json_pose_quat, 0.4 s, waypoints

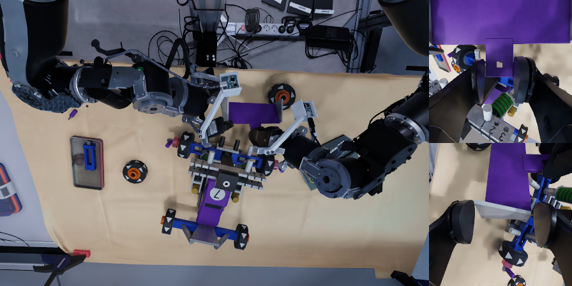R 225 25 182, 32 61 -73, 82 20 53, 64. L 277 104 177, -13 -48 -87, 10 87 -49, 29. Camera 120 12 679, 34 -2 -94, -2 100 -2
{"right": {"position": [0.225, 0.025, 0.182], "rotation": [0.037, -0.516, -0.772, -0.368], "gripper": 0.064}, "left": {"position": [0.277, 0.104, 0.177], "rotation": [0.049, -0.063, -0.965, 0.250], "gripper": 0.029}}

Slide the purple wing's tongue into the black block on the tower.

{"right": {"position": [0.226, 0.028, 0.181], "rotation": [0.039, -0.516, -0.772, -0.369], "gripper": 0.013}, "left": {"position": [0.276, 0.105, 0.176], "rotation": [0.049, -0.063, -0.965, 0.249], "gripper": 0.000}}
